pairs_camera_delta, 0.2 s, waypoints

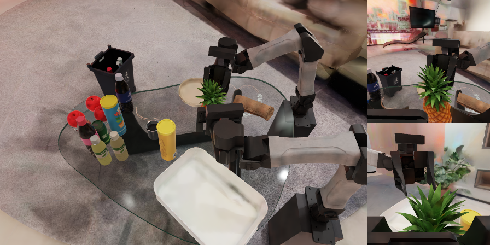R 102 -79 842, -29 75 -60, -96 -22 18, 44. L 94 -29 748, -8 -76 64, 100 -7 5, 73. Camera 869, 0 -62 -78

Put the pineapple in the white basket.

R: position x=+0 y=+0 z=+0 grip=-44 | L: position x=+2 y=-24 z=+19 rotation rx=+1.0 ry=+1.9 rz=+2.3
